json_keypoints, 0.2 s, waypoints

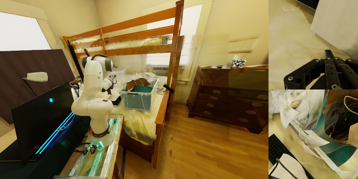R 646 144 68, 36 -7 -93, -92 -18 -35, 0. Camera -380 -303 661, 88 7 -46, 3 -100 -8
{"arm": {"points": [602.1, 152.2, 179.5, 654.9, 145.8, 71.4, 636.5, 142.1, 64.5]}}

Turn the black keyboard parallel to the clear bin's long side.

{"arm": {"points": [606.3, 154.0, 172.3, 659.4, 148.0, 64.3, 640.7, 144.2, 57.3]}}
